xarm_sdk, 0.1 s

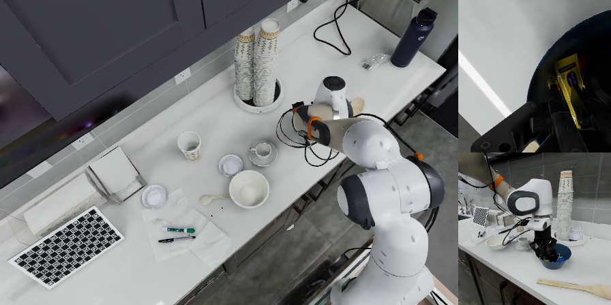R 522 -321 49, 0 0 -100, 84 -55 0, 17. Camera 202 323 1241, 36 -25 -90, -63 -77 -5
arm.set_servo_cartesian([521.7, -320.7, 49.5, 180.0, 0.1, 56.8])
arm.set_gripper_position(164)

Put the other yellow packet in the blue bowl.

arm.set_servo_cartesian([523.1, -323.1, 50.1, 179.9, 0.0, 56.8])
